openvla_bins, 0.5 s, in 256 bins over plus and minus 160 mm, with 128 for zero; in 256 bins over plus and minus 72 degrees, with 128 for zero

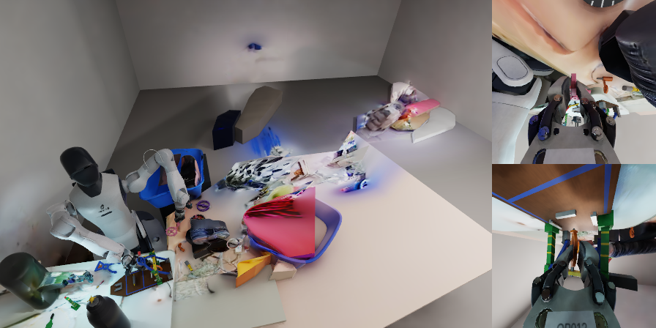R -623 675 1609, 66 57 49, -3 -63 78, 7. L -515 447 1908, -16 85 50, 84 38 -39, 10. Camera 1658, 0 -78 -62

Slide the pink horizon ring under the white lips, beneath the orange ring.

128 125 126 129 125 128 0 163 137 31 119 160 162 0
